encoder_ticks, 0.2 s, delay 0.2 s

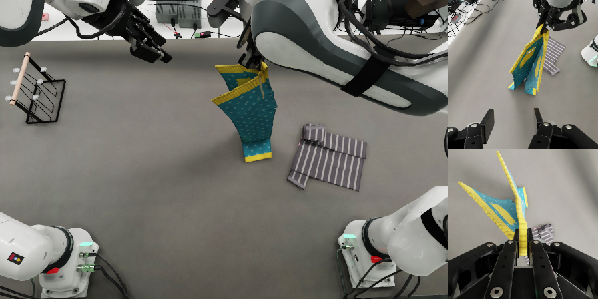R joints 41 3 12 -80 -11 85 1, 377 -106 529, 15 -8 -99, 77 -61 17, 12. L joints -26 -20 -11 -109 -28 114 41, 378 113 578, 12 -55 -83, -95 -29 6, 53. Camera -66 -7 1043, 39 -2 -92, -3 -100 1
2512,2080,2188,1136,1923,3011,2061,12,1758,1817,1928,811,1730,3341,2518,53

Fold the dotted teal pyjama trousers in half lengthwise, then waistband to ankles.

2509,2122,2185,1243,1860,2940,1951,0,1740,1798,1924,777,1704,3389,2562,48
